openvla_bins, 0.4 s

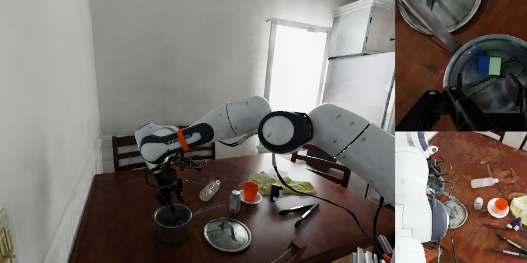R -84 303 817, 37 92 13, -52 33 -79, 57. Camera 601, 3 -97 -22

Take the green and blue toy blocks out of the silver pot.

122 133 125 129 130 133 165
